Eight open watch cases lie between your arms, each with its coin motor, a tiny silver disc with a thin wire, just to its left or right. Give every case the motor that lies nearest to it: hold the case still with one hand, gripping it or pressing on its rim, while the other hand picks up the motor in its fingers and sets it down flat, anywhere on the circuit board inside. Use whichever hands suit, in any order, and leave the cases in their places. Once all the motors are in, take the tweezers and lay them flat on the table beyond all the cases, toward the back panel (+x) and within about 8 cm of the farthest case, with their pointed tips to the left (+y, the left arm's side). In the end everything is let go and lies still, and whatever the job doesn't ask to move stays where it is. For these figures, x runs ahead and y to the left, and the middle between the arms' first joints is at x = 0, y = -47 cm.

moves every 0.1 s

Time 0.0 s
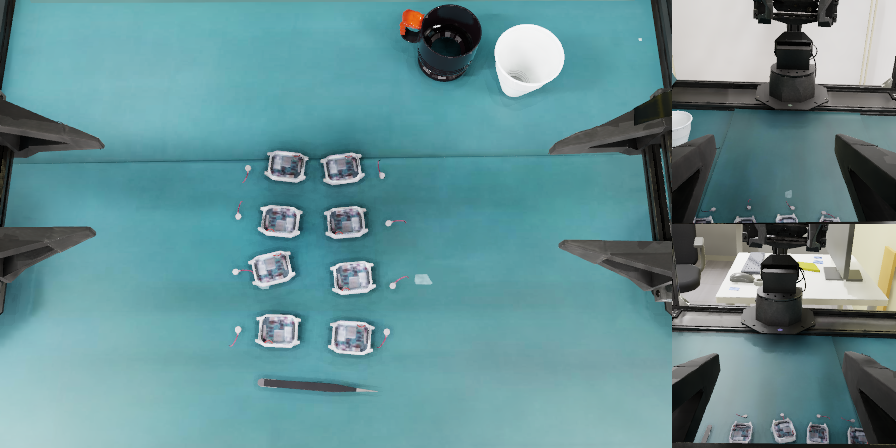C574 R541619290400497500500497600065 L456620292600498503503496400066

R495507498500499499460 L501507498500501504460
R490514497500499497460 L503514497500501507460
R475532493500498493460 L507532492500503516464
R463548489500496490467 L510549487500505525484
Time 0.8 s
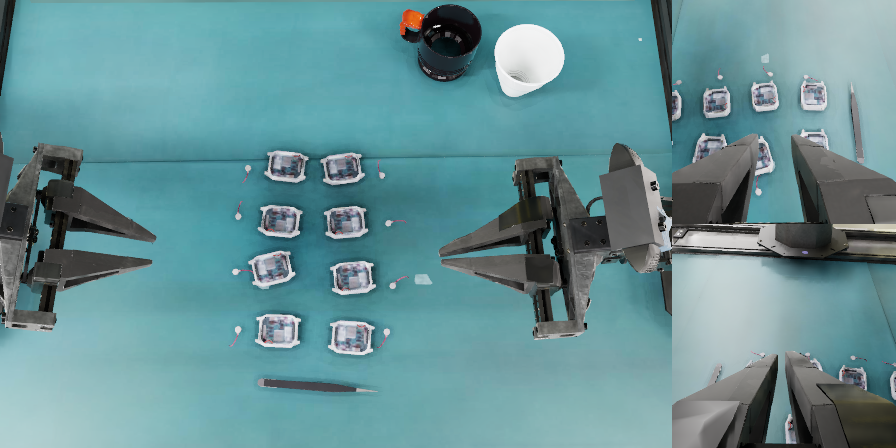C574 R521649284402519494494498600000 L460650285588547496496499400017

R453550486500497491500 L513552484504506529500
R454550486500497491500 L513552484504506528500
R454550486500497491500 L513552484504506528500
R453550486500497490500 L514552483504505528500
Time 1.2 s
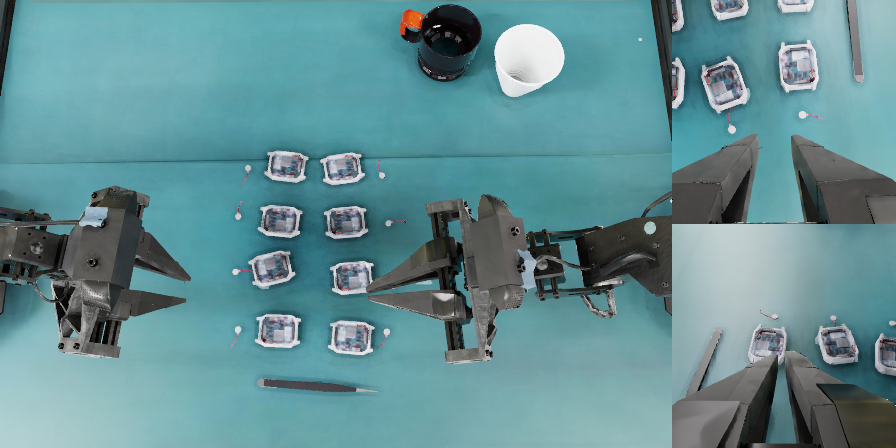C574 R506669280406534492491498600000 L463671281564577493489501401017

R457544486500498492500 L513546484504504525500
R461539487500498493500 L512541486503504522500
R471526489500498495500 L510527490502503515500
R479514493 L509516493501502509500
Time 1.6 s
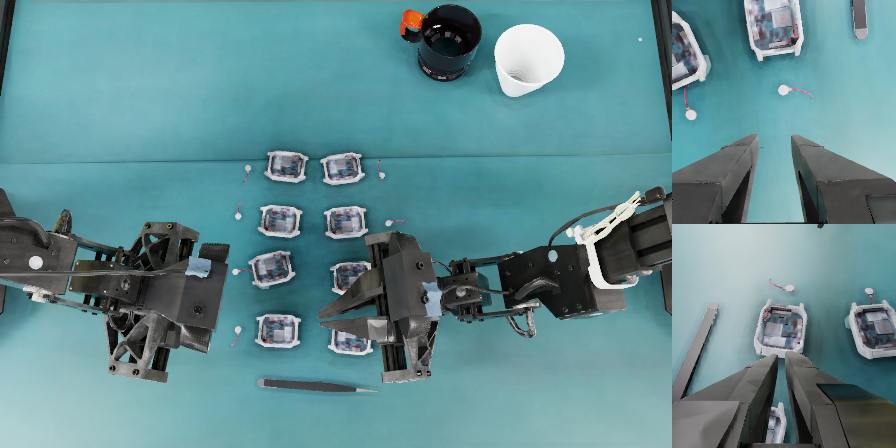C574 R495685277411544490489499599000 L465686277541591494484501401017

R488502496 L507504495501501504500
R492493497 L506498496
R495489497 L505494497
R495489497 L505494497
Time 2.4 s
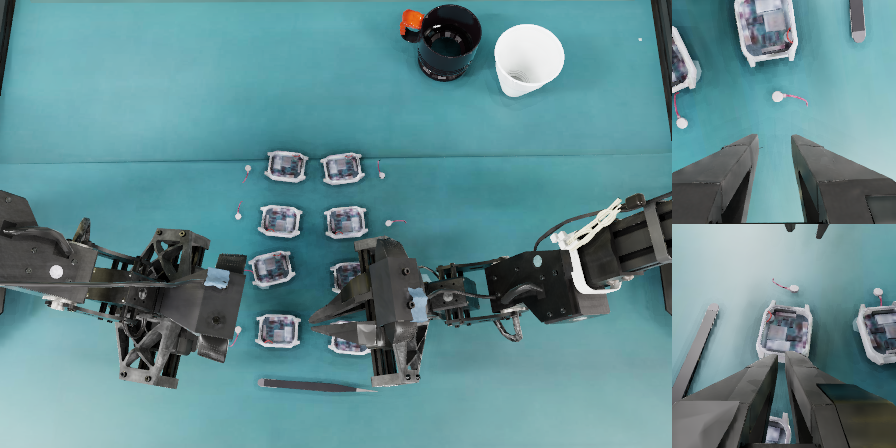C574 R493686276411544490488499599000 L466687276538592495483501401017

R498492499 L502496500
R498495500 L501497500
R499498500 L501498500
R500498500
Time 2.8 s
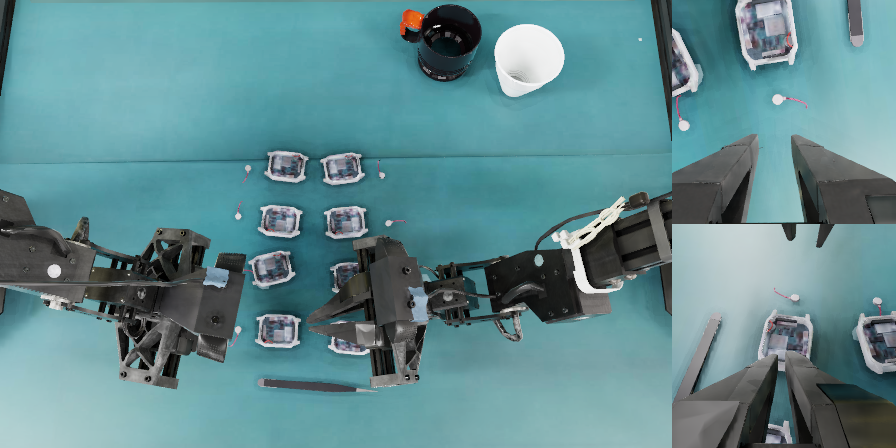C574 R492685276410543490488499599000 L466686276538592495483501401017

hold
hold
hold
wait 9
R490504499500500499500 L505507498499500499500
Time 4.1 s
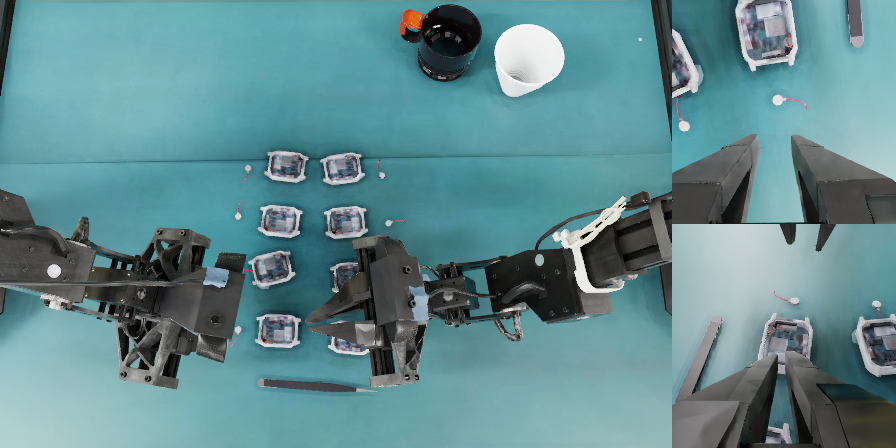C574 R492684275410542490488499599000 L467686276539592495484501401017

R480507499 L511514498
R479514499 L513525498
R483520499 L513532498
R490522499 L509526499
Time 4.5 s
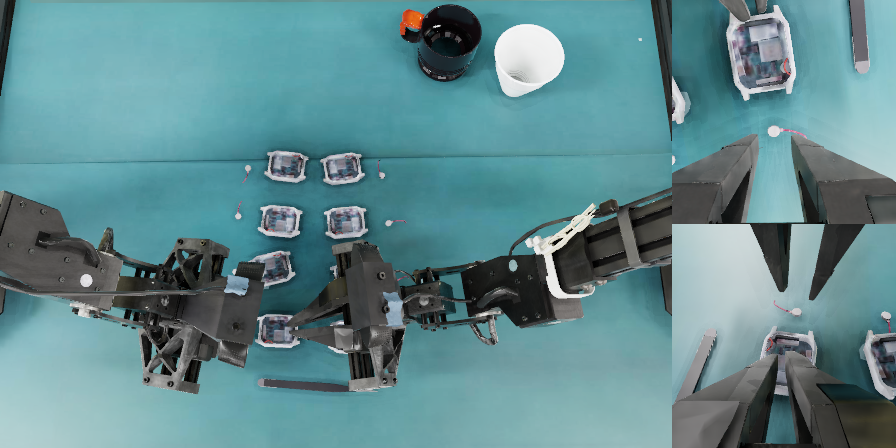C574 R486688275410543489488499599000 L471693275540591494483500401017

R494520500 L505517500
R497516500 L502511501
R497513501 L500510501
R497509500 L499508500
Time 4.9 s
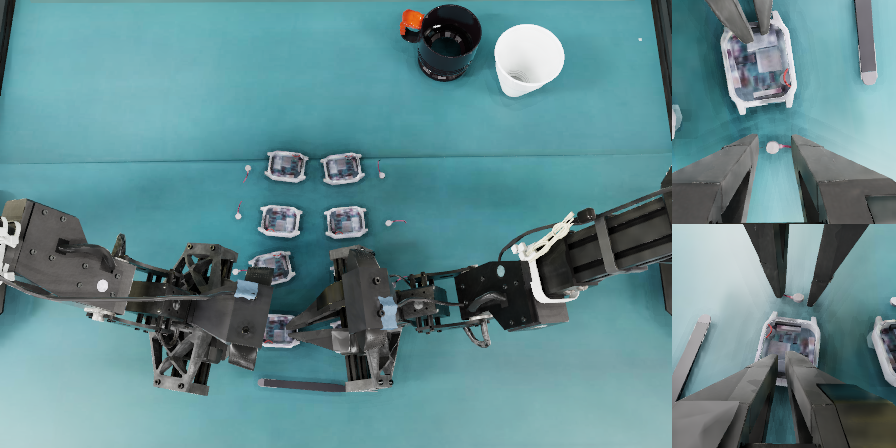C574 R486692275410543489488499599000 L473696275540591494483500401017

R497505501 L499506500
R498506501 L498505501
R498505501 L497505501
R499506500 L497505501
R499505501 L497505501
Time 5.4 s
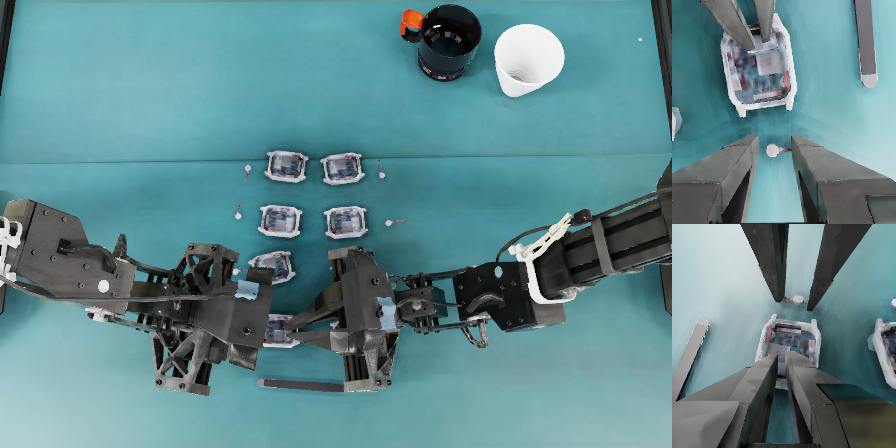C574 R485692275410542489488499599000 L473696275541591494483500401017

R500505500 L497505501
R500504500 L497505501
R500504500 L497505501
R501503500 L497505501
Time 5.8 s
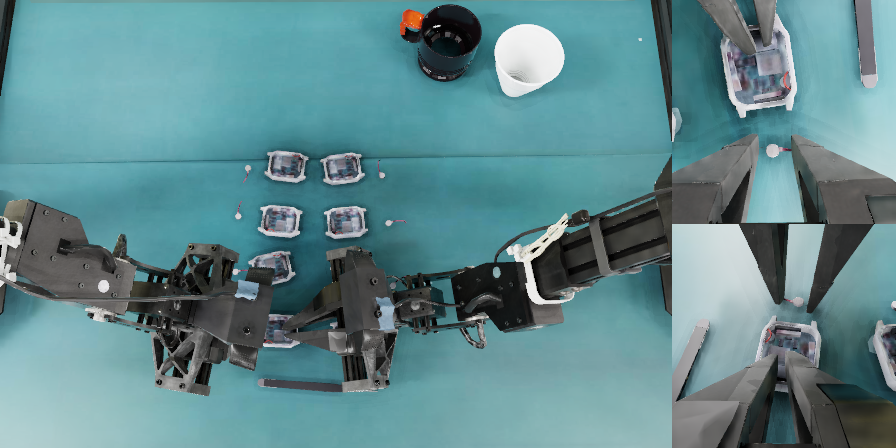C574 R485693275410542489488499599000 L473696275541591494483500401017

R501504501 L497505501
R501504500 L496506501
R501505500 L497505501
R502504500 L497505501500500501484
R501503500 L497505501500500501484
R501503501 L496505501501501501494
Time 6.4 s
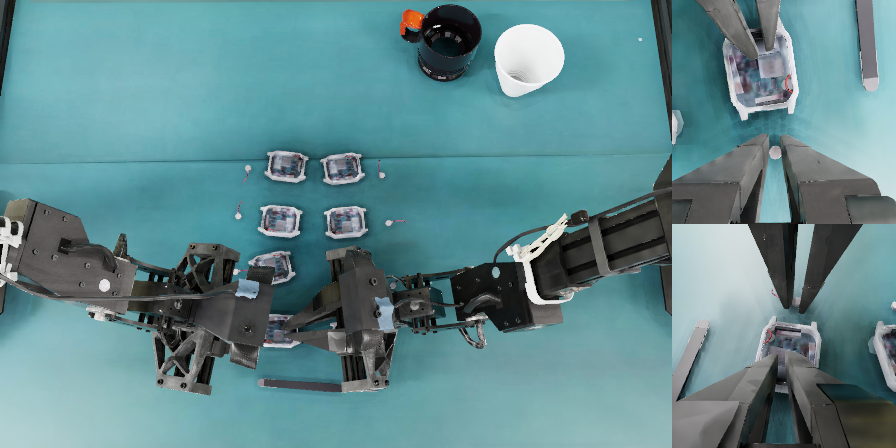C574 R485693275410542489488499599000 L473696275541591493484500401005

R501503500 L496505501
R501503500 L496505500
R502503500 L495505501
R502503500 L496495501
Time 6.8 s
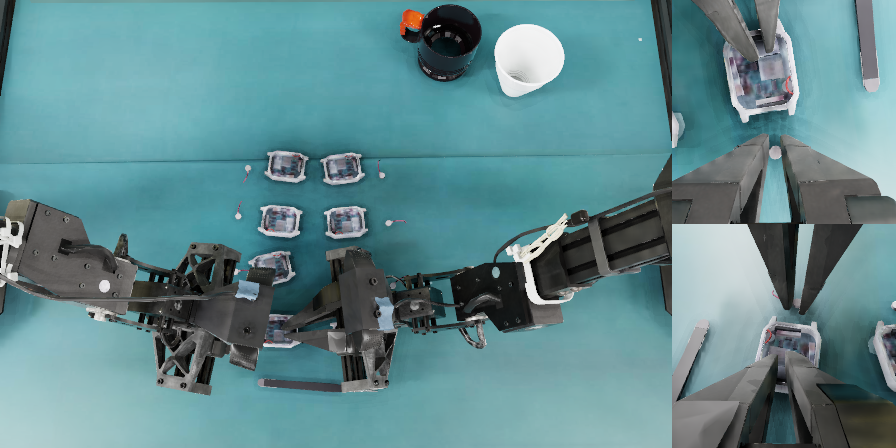C574 R485693275410542489488499599000 L473696275542591494483501402005

R501503500 L498486503500499502496
R502503501 L505481504500498501496
R501503500 L514478505
R501503500 L524485504500498499496
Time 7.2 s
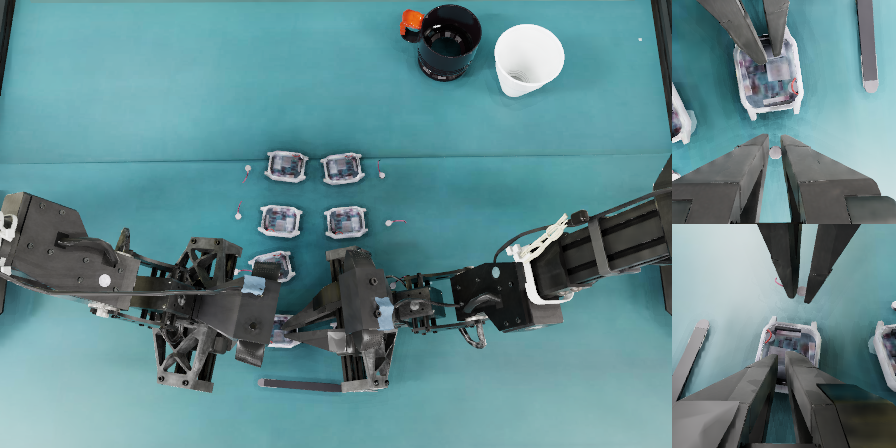C574 R485693275410542489488499599000 L475692276539592495484501401005

R501503500 L532490501
R501503500 L527498499
R501503501 L518503499
R501502501 L510506500
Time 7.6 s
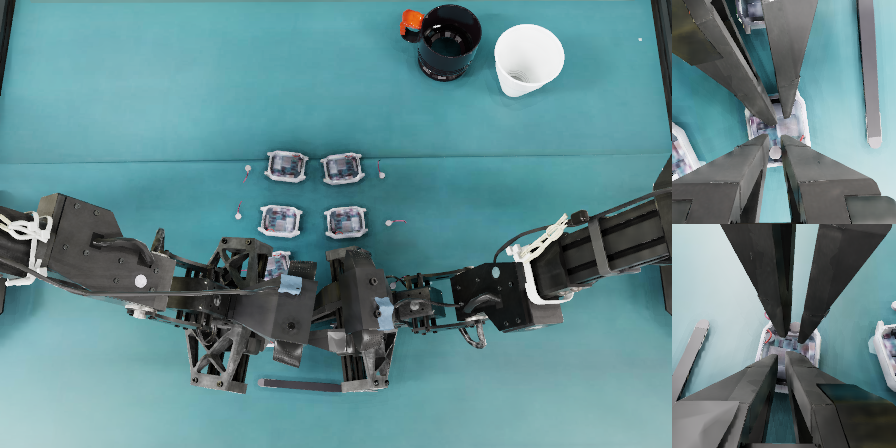C574 R485693275410542489488499599000 L483692275540592495485501401005

R502504501 L505508501
R501503501 L502508499
R502504500 L502507498
R501503501 L501504498
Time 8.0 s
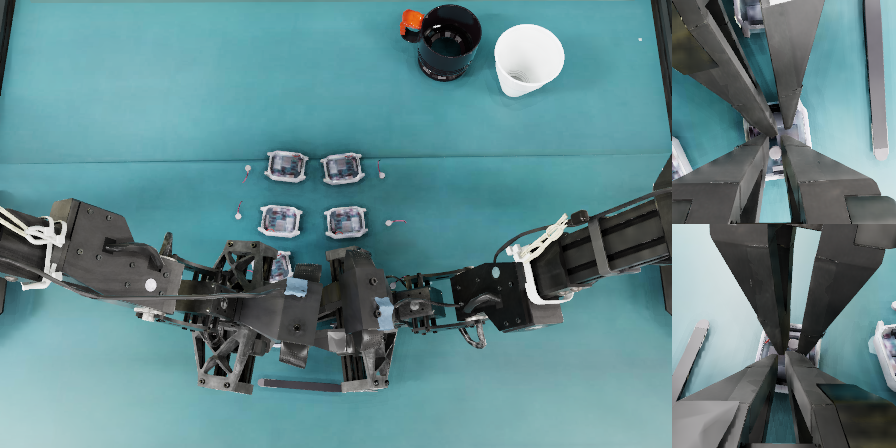C574 R485693275410542489488499599000 L483694275540592495485501401005

R502504500
R501503501
R501503500
R502504500
R502504501
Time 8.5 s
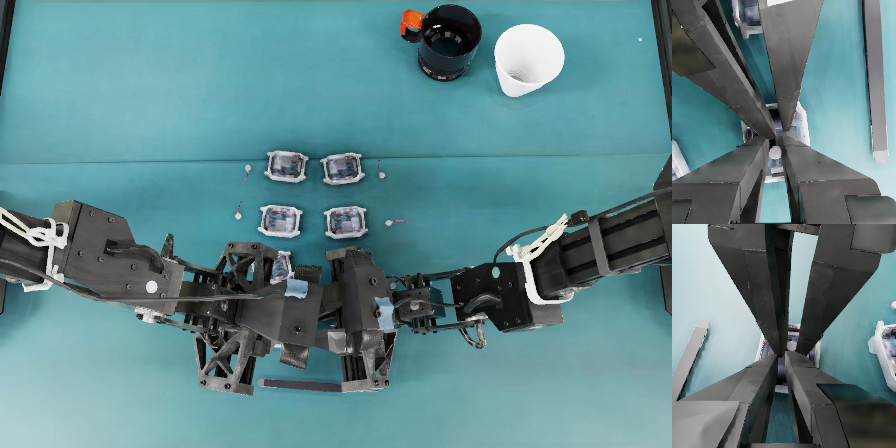C574 R485693275410542489488499599000 L484695275540591495485501401005

R502504500
R502504500
R501503500
R501503500 L500499501500500500514
R502504501 L499498500500500500507
R502500501 L500491501
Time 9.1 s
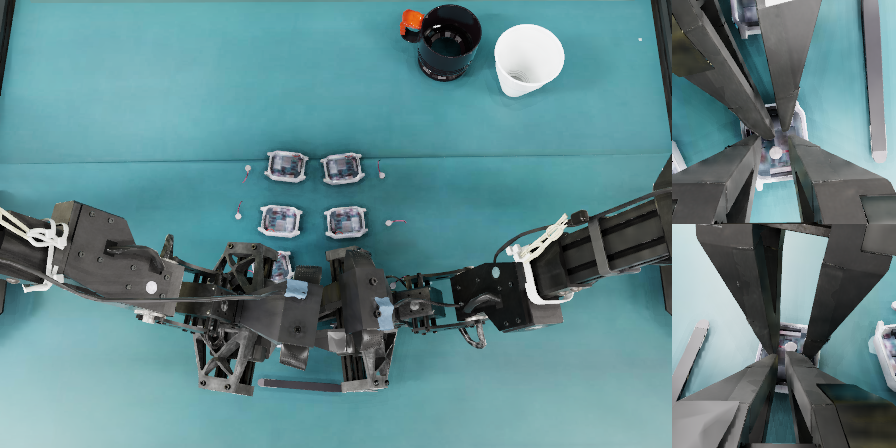C574 R485693275410542489488499599000 L483695275540592495485501401013

R501496500 L500484500
R502491501 L500481500
R501484501 L503478499
R506484507499502500500 L494483505
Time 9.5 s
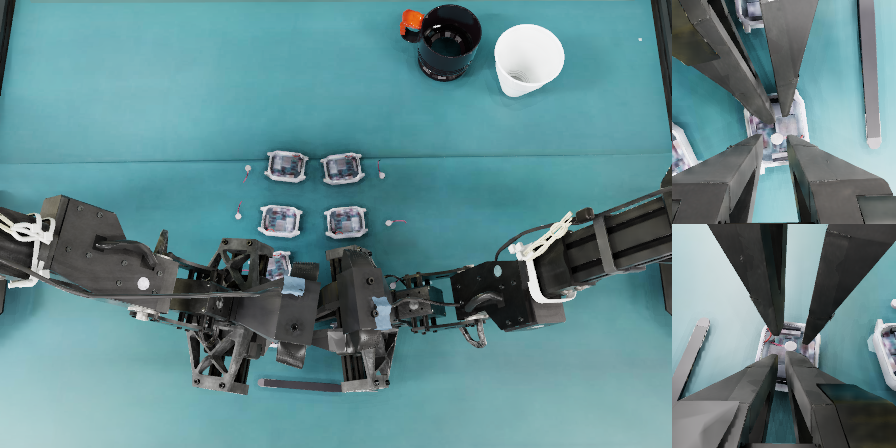C574 R485692275411544490488499599000 L482691275539592495485501401012

R511483513500503501500 L485487511499498498500
R512486528500506501500 L467493525499494499500
R511488542500509502500 L454498538500490500500
R506489546500510502500 L460501541500489500500
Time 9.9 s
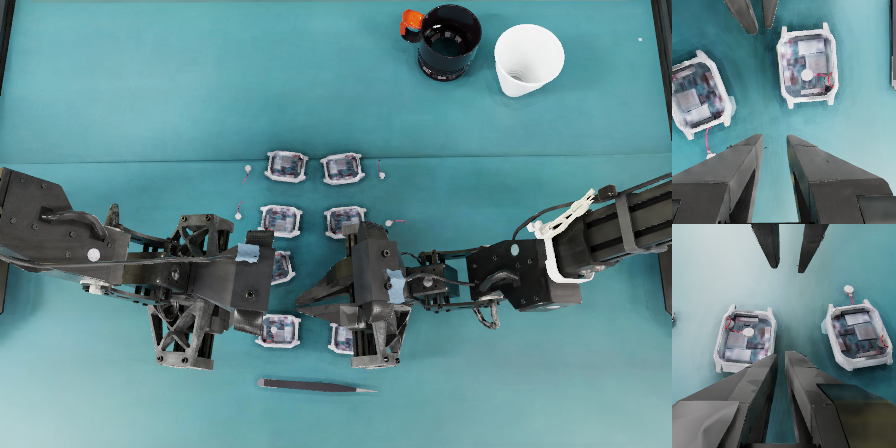C574 R489690284411545496495500600000 L472689282540592497492500400012

R503492543500510502500 L470503538500490500500
R495494530500507502500 L489504527500492500500
R489496521500504502500 L501506518500494501500
R489495511 L504504509500497501500
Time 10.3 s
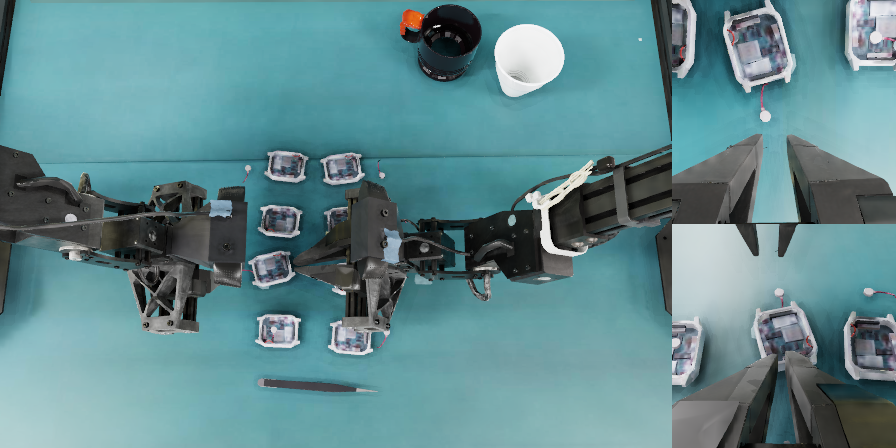C574 R487689293410544502503500600000 L467690291540592501500500400012

R494497506 L503504505
R497496503 L503501504
R499497502 L502500503
R498497502 L502500503
R498496503 L502500503
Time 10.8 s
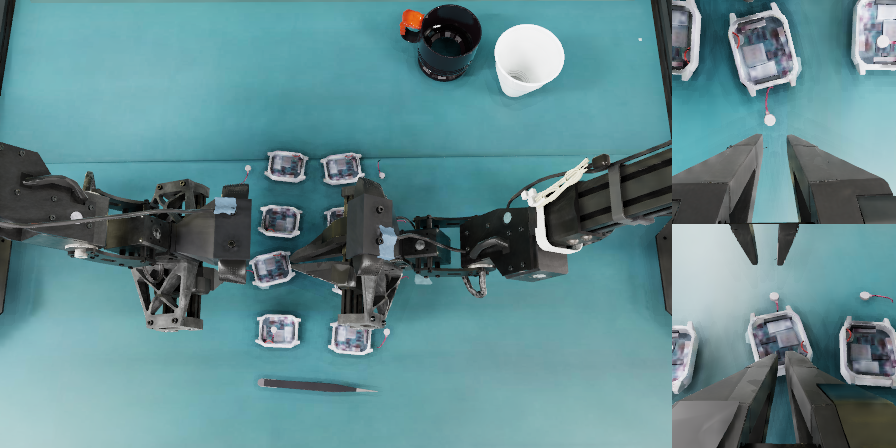C574 R487689294410544503503500600000 L468690291540592501501500400012

R498496502 L501500503
R499497502
R499497501
R500498500
R499497500
R499497500
hold
R500498500
R500498500
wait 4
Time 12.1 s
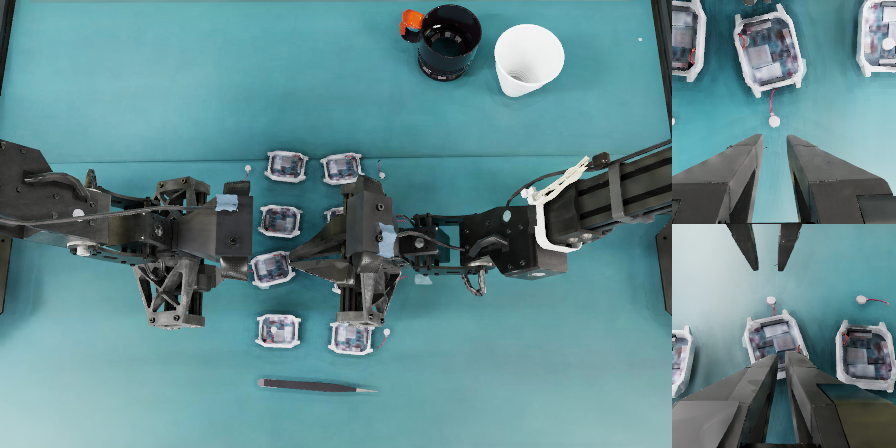C574 R486689294410543503503500600000 L468690292540592501502500400012

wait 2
R496502501 L503504500501500500505
R491503502 L506508501501500500505
R491506502 L507512501
R494512501 L507513499
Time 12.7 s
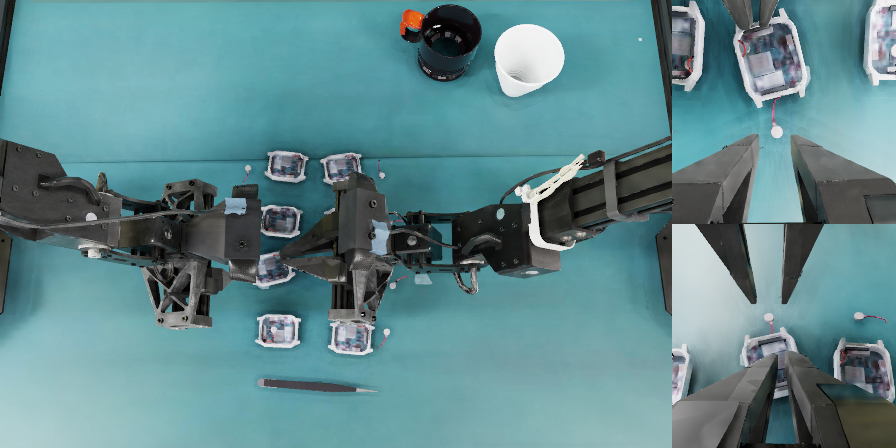C574 R484688295409542503503500600000 L470693292539592502501501400016

R497515500 L504512499
R499516500 L504508499
R500517500 L502506499
R501516500 L501504499
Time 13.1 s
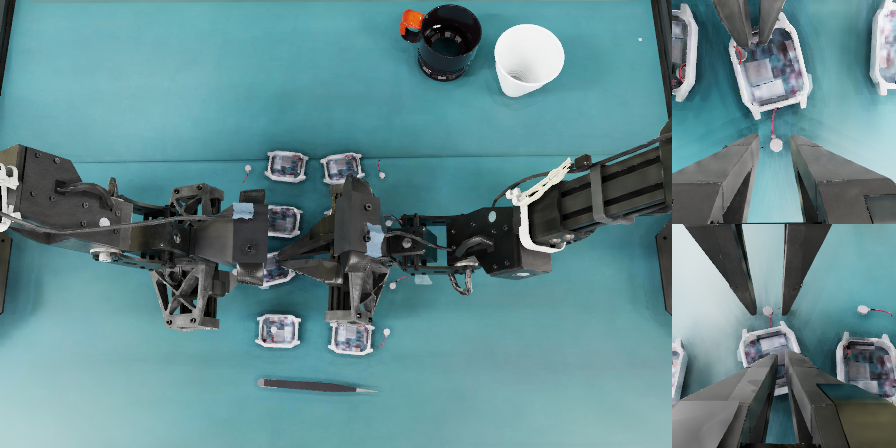C574 R483691295409542503503500600000 L471696292539592502501501400016

R501512500 L500502499
R500509500 L499502499
R501509500
R501508499 L499502499
R501508500 L498502499
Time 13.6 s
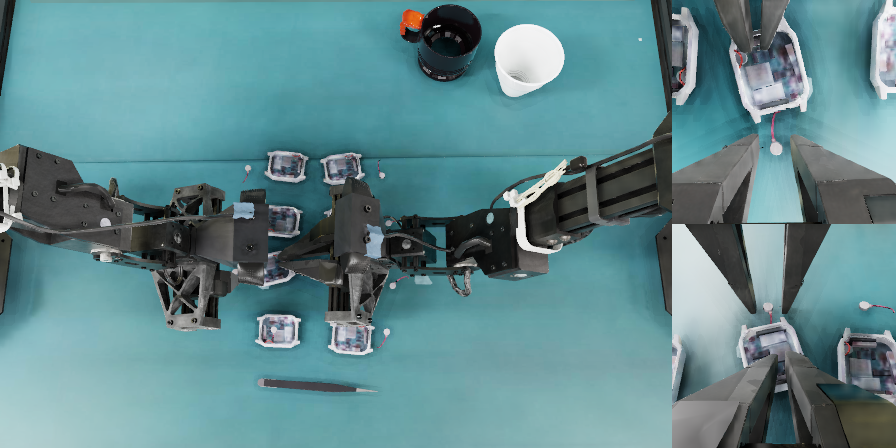C574 R483692295409542503503500600000 L471696292540592502501501400016

R501508499 L498502499
R501507500
R501503499 L499501499
R501503500 L498502499
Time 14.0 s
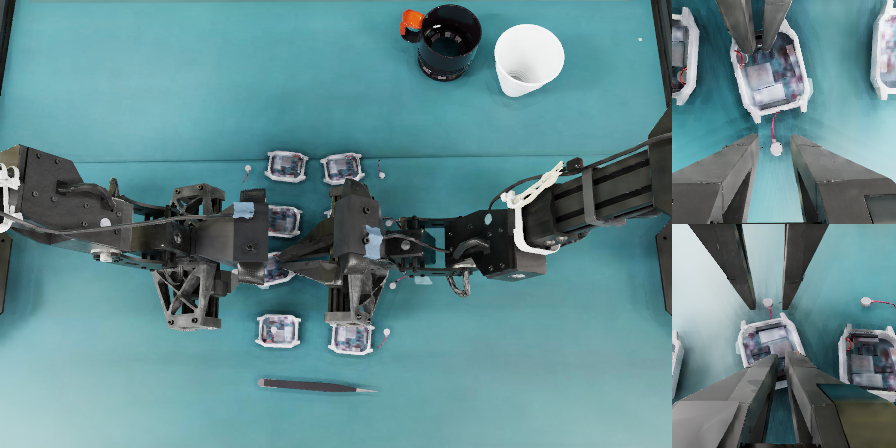C574 R483693295410542503503500600000 L471696292540592502502501400017

R501503500 L498502499
R501503500 L498502499
R501503500 L498501499
R501502500 L498501499
R501503500 L498501499
R501503500 L498502500
R501502500 L498502499500500500484
R502503500 L499501499500500500484
R501503500 L497502500500500501494
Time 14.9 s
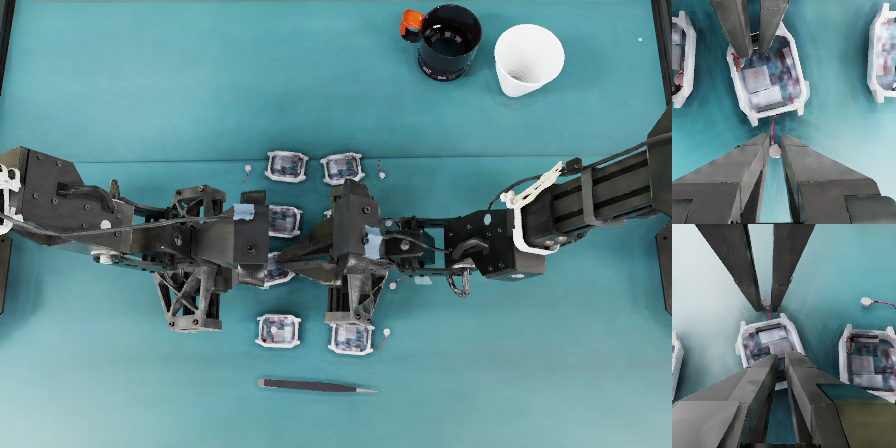C574 R483693295410542503503500600000 L472696292540591502502501400005

R502503500 L497501501
R501502500 L497501501
R501502500 L497502501
R501502500 L499493501
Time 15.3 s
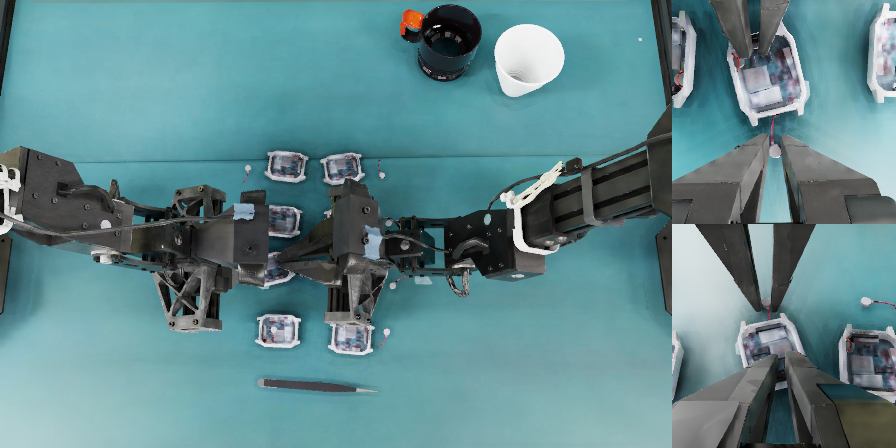C574 R483693295410542503503500600000 L471696292540592502502501400005

R502502500 L500485501
R501502500 L507481502
R502503500 L517477502
R501503500 L528481503500499497496
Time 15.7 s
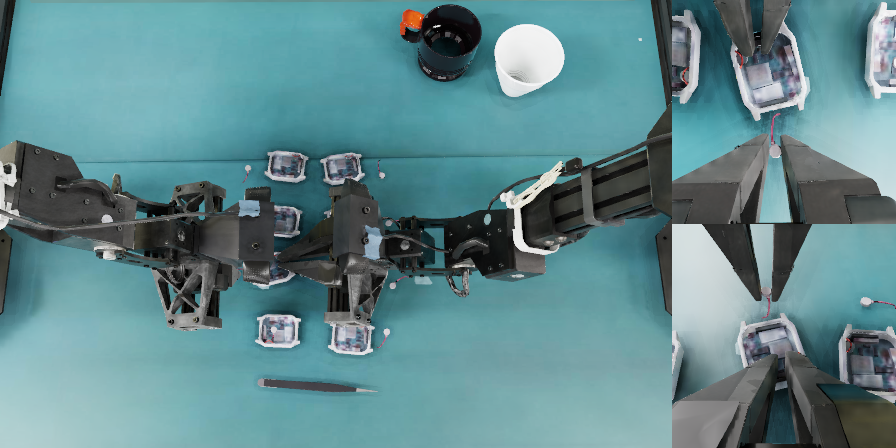C574 R483693295410542503503500600000 L472693292537593502502501400005

R501502500 L535485503500499496496
R501502500 L530493502500500497496
R501502500 L522499501
R501502500 L514502501
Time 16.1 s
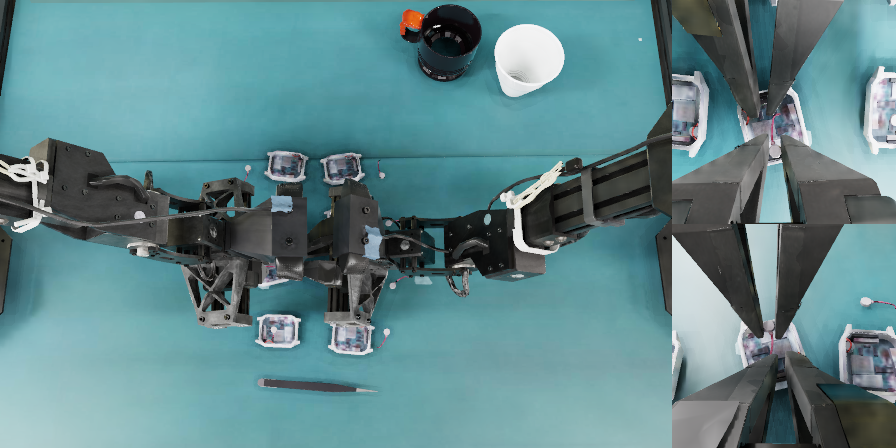C574 R483693295410542503503500600000 L480693292538593502502501400005

R501503500 L510503502
R502502500 L507502502
R501502499 L506501501
R501502500 L506499501
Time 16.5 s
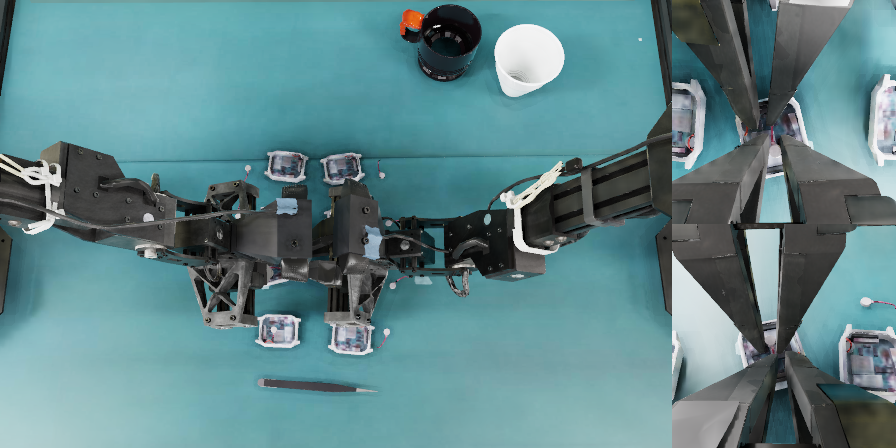C574 R483693295410542503503500600000 L480695293538592502502501400005

R502503500 L505498501
R502502499 L505498501
R501502500 L505498501
R502502499 L505498501
R502502500 L505498500
R501502500 L504499500
R501502500 L504499500
R501502500 L505498501
R501502500 L504496501500500498514
R501502499 L503494500500500498507
R501498500 L503489500
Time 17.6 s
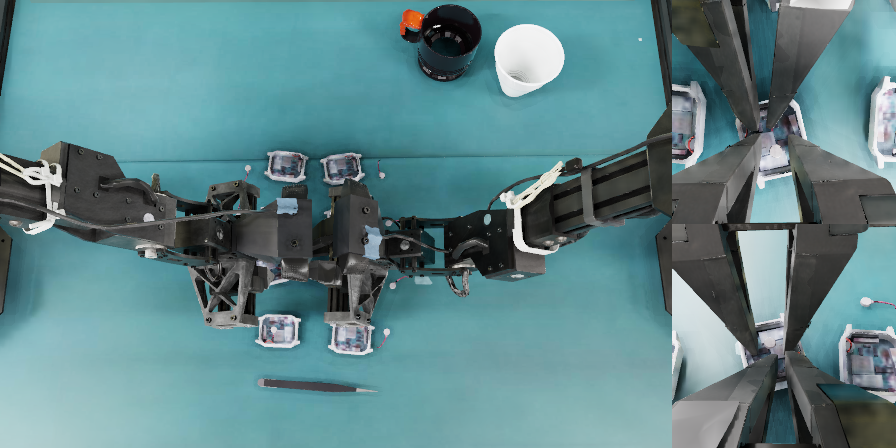C574 R483693295410542503503500600000 L481695293538592502502501400013

R501495500 L503483500
R501489499 L503479501
R501483500 L506476501500500497500
R509483503501501500500 L499480505500498497500
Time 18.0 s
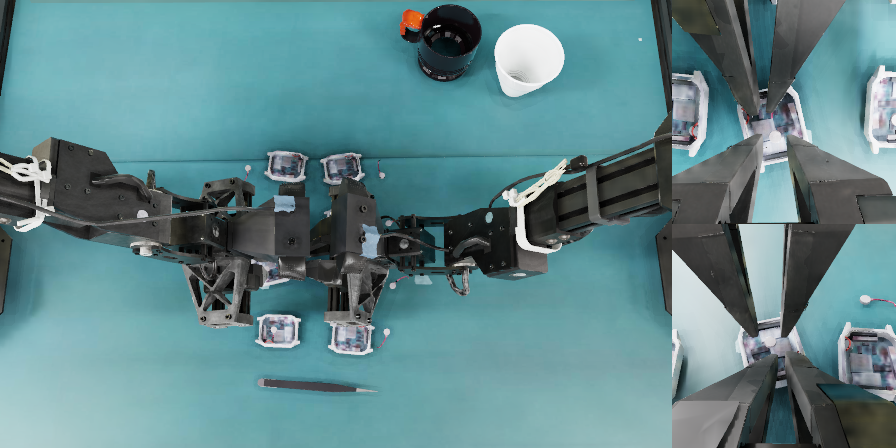C574 R484692295411545503503500600000 L479692293537593502502501400012

R518484506501502502500 L493482510500497496500
R521486516501504502500 L477488522501493496500
R520488524501506502500 L465492531500490496500
R514489528501506502500 L469495534500489497500
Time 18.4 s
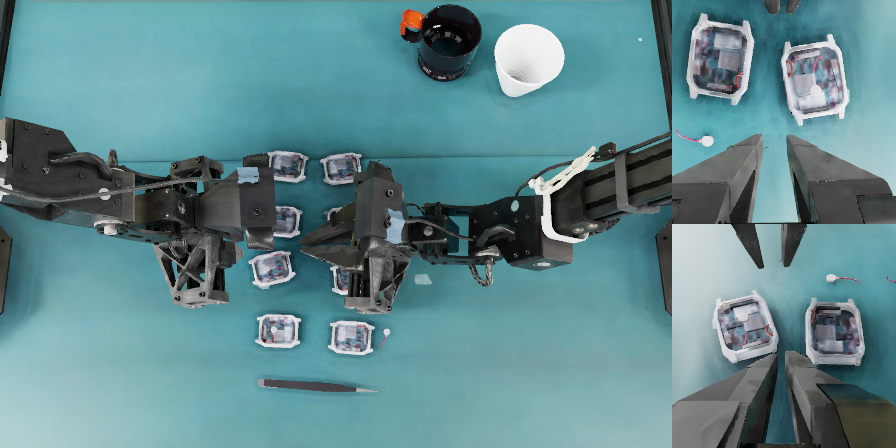C574 R490690300411545508509500600000 L471690300538592505511501401012

R508490527501506502500 L476497533500489498500
R498491520501504503500 L492499525501492498500
R490493513501502502500 L504498519501495497500
R489492506 L506498510501498498500
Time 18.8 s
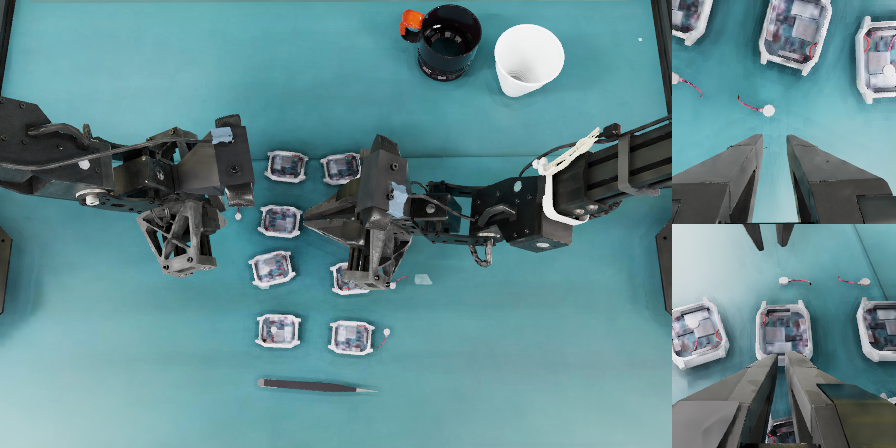C574 R490690307411545512514500599000 L467691308538592509520501402012

R493495503 L506498505
R497496502 L506496502
R498495501 L506495501
R498495501 L506494501
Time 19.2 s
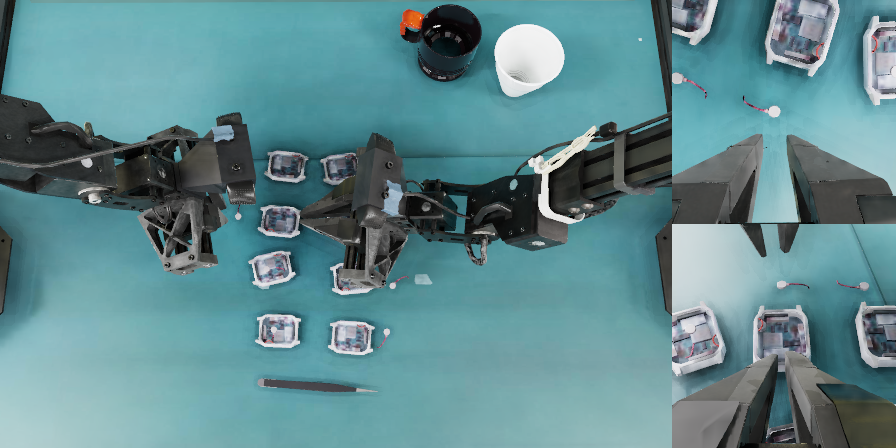C574 R489690307411545512514500599000 L467691308538592509520501402012

R498495501 L506495501
R498495501 L505495501
R499496501 L504496501
R498496500 L502498500
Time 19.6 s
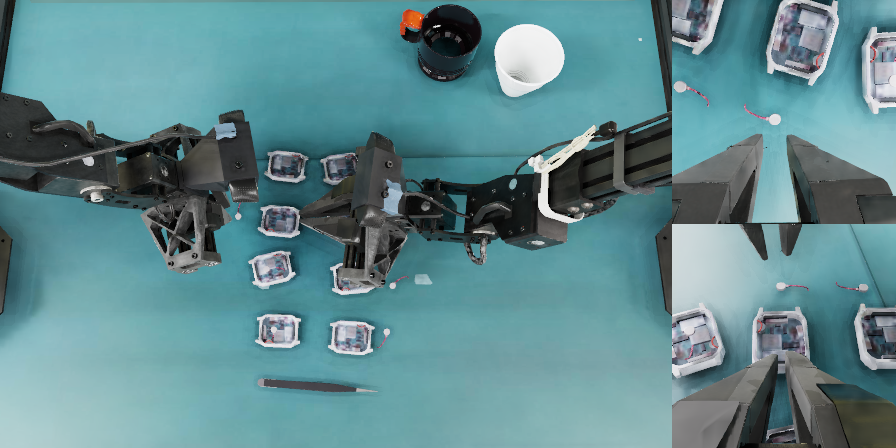C574 R489689307411545512514500599000 L468691309539592509520501402012

R498496500
R499497499
R500498499
R499498499
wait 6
R495501501 L502504501500500500505
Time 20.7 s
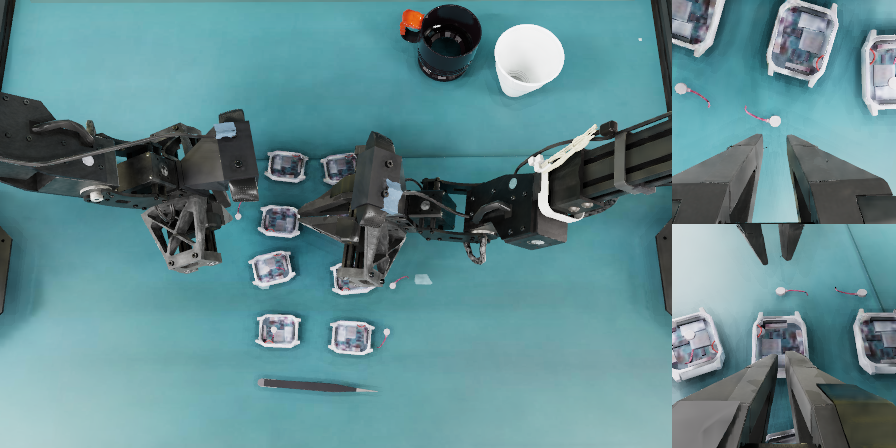C574 R489689308411544513514499599000 L468690309539592509520501402012

R490503502 L506507501500500500505
R491507502500500500500 L507512502
R494513501 L506517502
R499517500 L503516501
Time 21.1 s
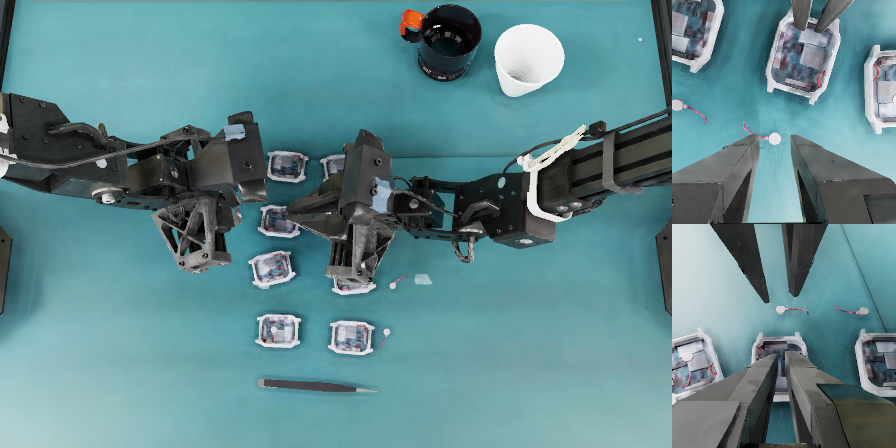C574 R485688308410542513514499599000 L471693309540591510520501402016

R500515500 L502513501
R501515500 L500511500
R501516500 L499509500
R502514500 L498507501
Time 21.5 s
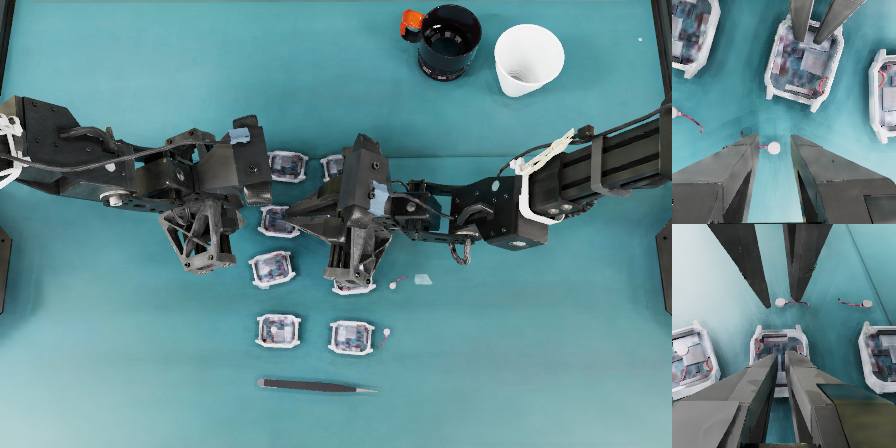C574 R485691308410542513514499599000 L472695309540591510520501402016

R502511500 L498506500
R502509500 L497505500
R502509499 L497505500
R502509500 L498505500
R502509499 L497505500
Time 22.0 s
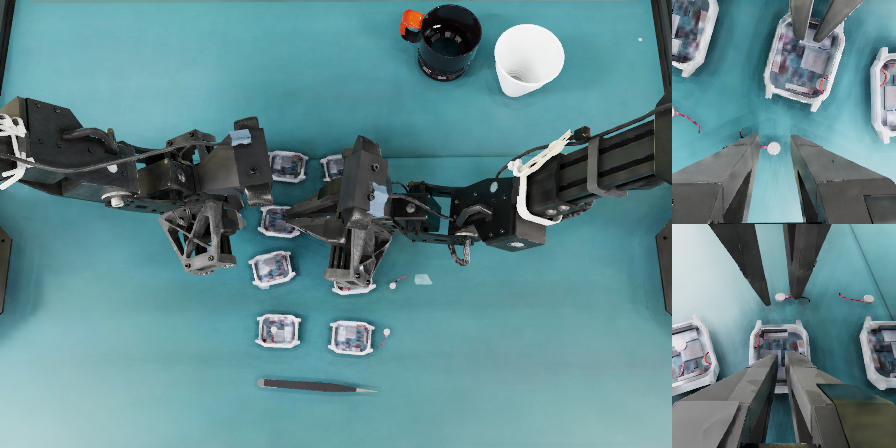C574 R485692308410542513514499599000 L471696309540591509520501402016

R502506500 L499502501
R500503499
R501503499
R501502500
R501502500
R501503500
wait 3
R501502500 L499501500499500500484
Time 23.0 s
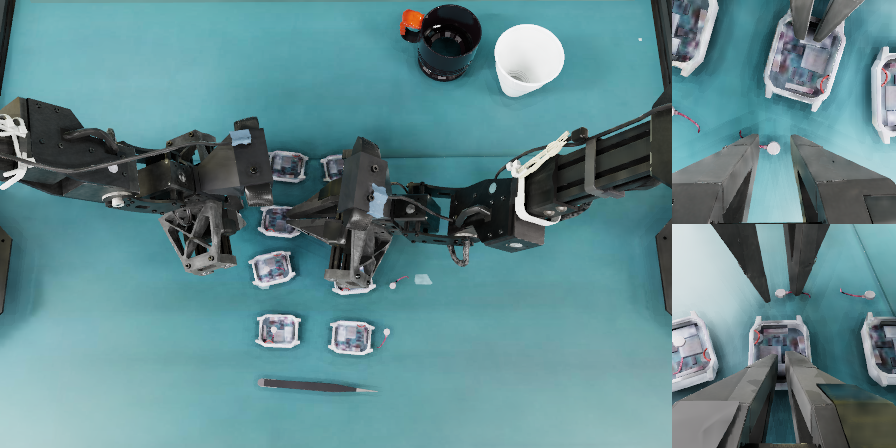C574 R485693308410543513514499599000 L471696309540591509520501402011

R501503499 L499501500500500500484
L498501501500499501495
hold
L498501500
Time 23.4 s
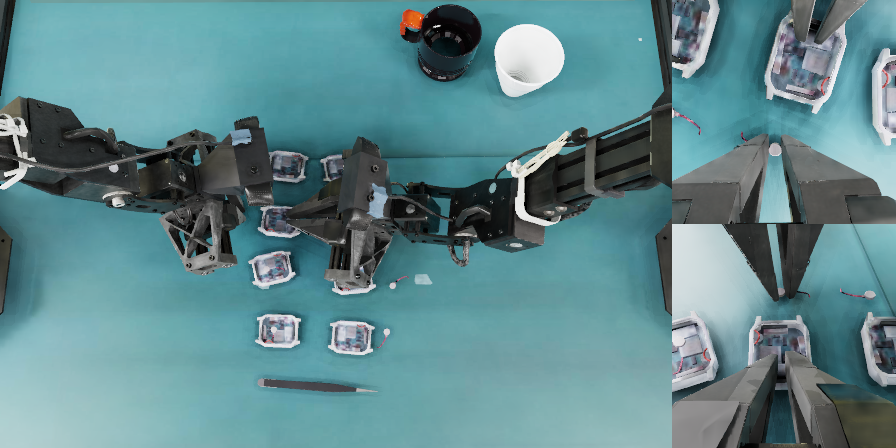C574 R485693308410543513514499599000 L471696309540591510521501402006

R501502500
L500493497
L502485495499501500496
L510481490500504500496
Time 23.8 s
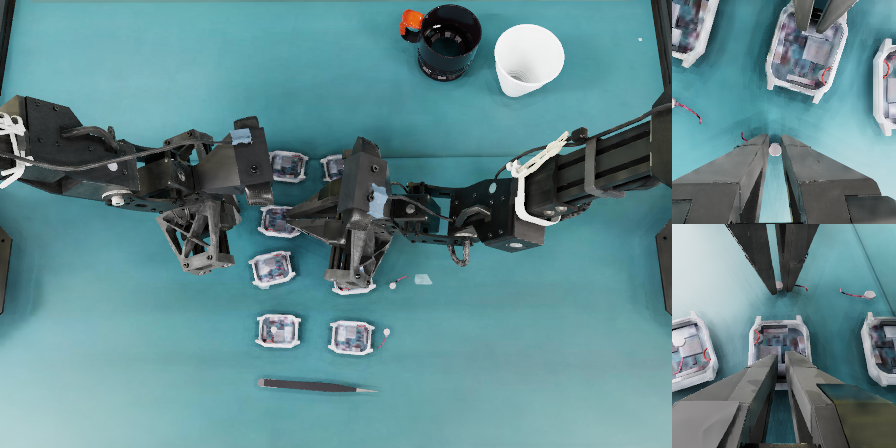C574 R485693308410543513514499599000 L470695309537592509521501402006

R501502500 L519477488500505498496
L531482491500505497496
L538487495500503497496
L531495499
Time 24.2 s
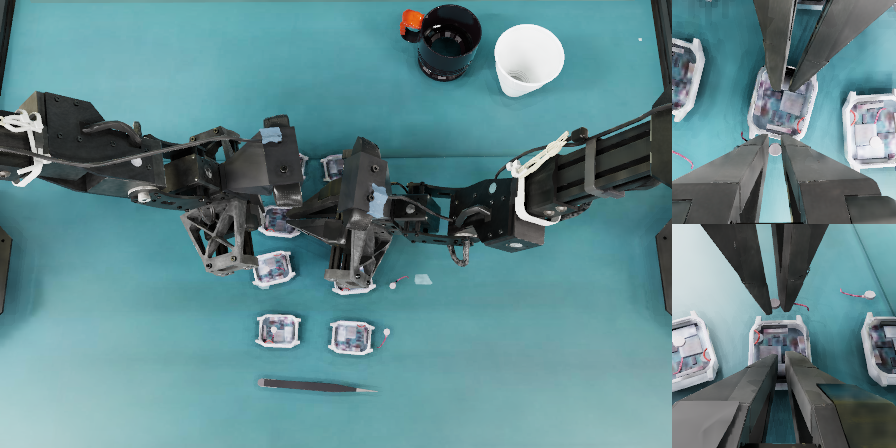C574 R485693308410543513514499599000 L478691308538592507517501402006

L523500498
R501502500 L513503498
L509505498
R501502500 L506504499
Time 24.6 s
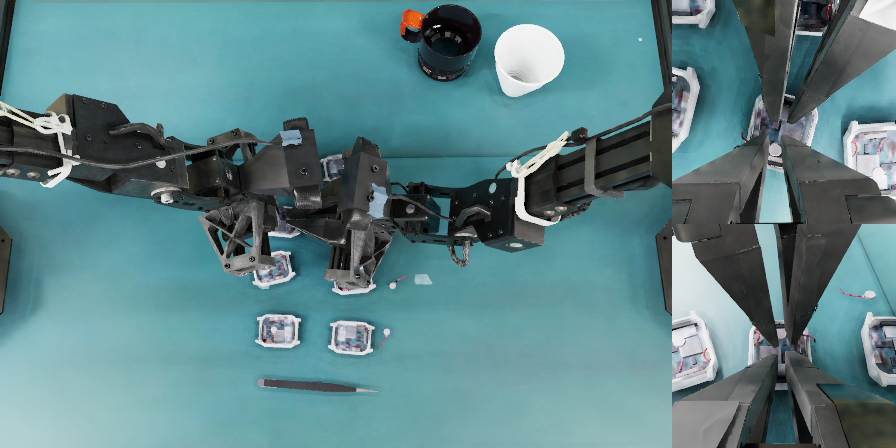C574 R485693308410543513514499599000 L482694308538592507517501401006

L505503500
L505499500
L504499499
R501502500 L504499499
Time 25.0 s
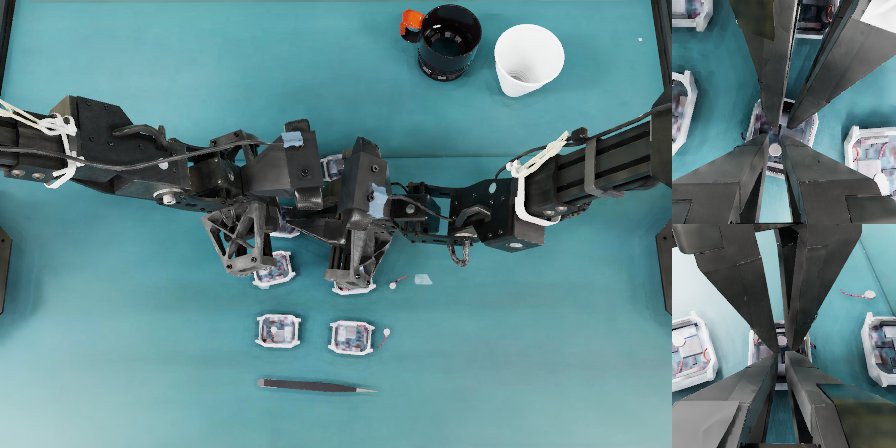C574 R485693308410543513514499599000 L483695308538592507517501401006

L503499499
L503499499
L504498499
L503498498
L503498499
L503496499500500498514
L502495499501500498506
R500498500 L502489499
R501494500 L501484499
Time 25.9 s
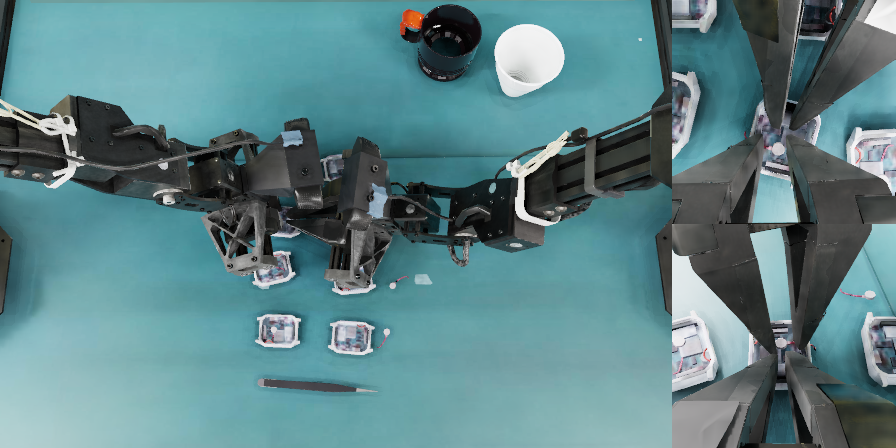C574 R485693308411543513514499599000 L482695308538592508517501402011

R500488500 L502479498
R501483500 L504477498
R509482506500502502500 L491481505500498497500
R518482514500504503500 L479484512500495496500
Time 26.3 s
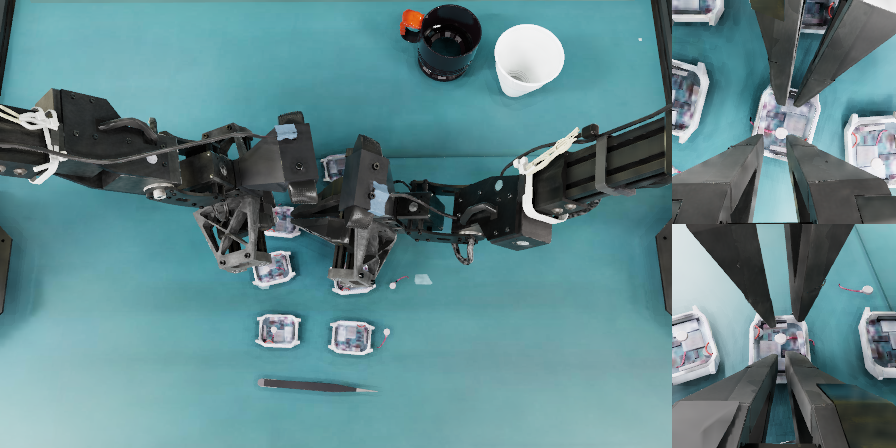C574 R486692308412545512514499599000 L481691308538592508518501402011

R518484532500508503500 L468491528500490496500
R515486548500511503500 L464496542501486496500
R504488545500510503500 L478499539501487497500
R496491535500508503500 L494499531501491497500
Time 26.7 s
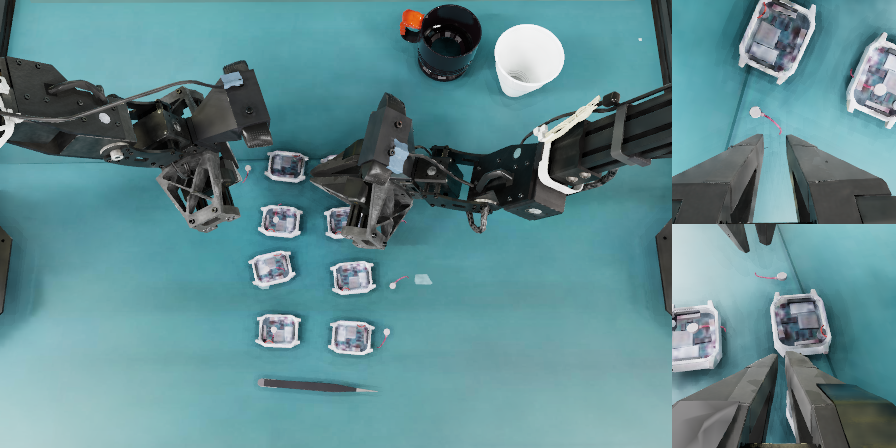C574 R492691322414545522525499597000 L470691322538591514533501406011

R492491517500504503500 L502499514501496498500
R494493508500502503500 L503499505
R496493503 L505496502
R496493502 L504496501
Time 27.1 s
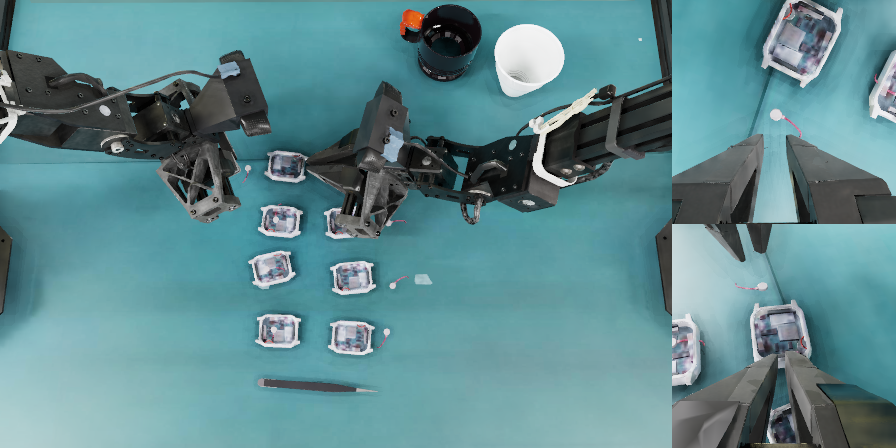C574 R491690324414545524526499596000 L470691324538591516535501406011

R497493502 L505496501
R496493502 L503497500
R497494502 L502498500
R498495502
